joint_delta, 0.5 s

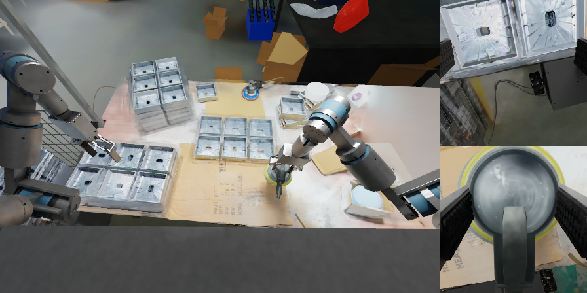R joints 145 -69 -136 -97 42 114 62, 416 -242 207, 23 -7 -97, -25 -97 1, 55. L joints -120 -77 106 -114 -33 137 -18, 402 410 307, -3 -6 -100, -27 -96 6, 92. Torso joints 138. Base. Camera 56 0 895, 56 1 -83, 1 -100 0

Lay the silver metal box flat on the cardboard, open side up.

R500500500500500500500460 L536515455518476460747500 B500500500
